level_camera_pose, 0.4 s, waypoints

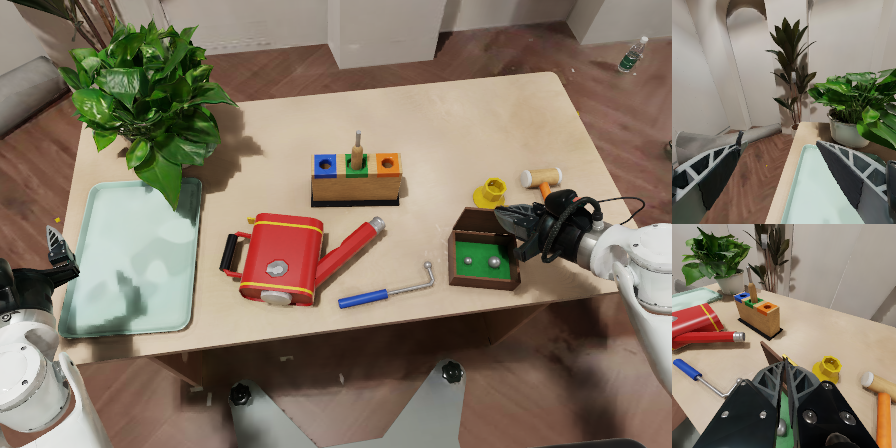R 292 668 386, -54 54 64, 77 0 64, 0. L -482 604 299, -44 19 88, 90 12 42, 82. Camera 817, 0 88 48, 100 0 0
R573667347446554564577500564000 L379651325456519588590512542082

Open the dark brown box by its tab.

R574667356446554565577500564000
